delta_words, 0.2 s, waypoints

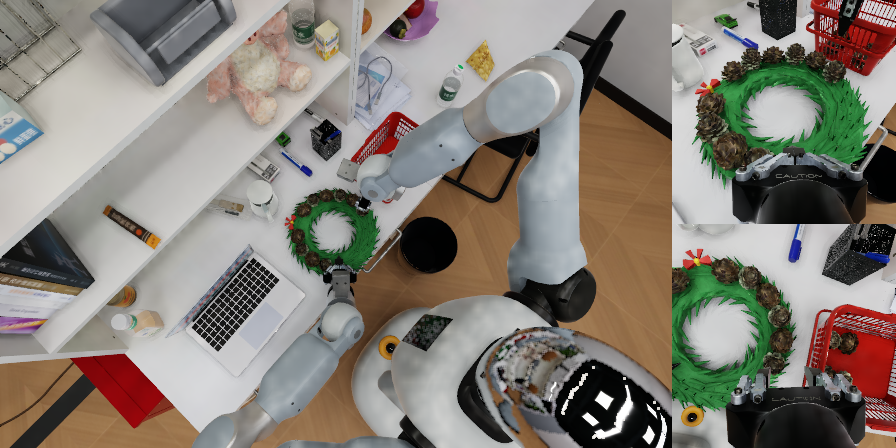R 85 1093 379, -3 98 18, 44 -15 89, 46. L 10 1189 225, -2 74 67, 100 0 4, 0. Camera 1227, 0 96 27, 100 0 0

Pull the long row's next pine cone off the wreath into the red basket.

R left 1 down 29 near 8 cw 2 close 1 L tipaway 0
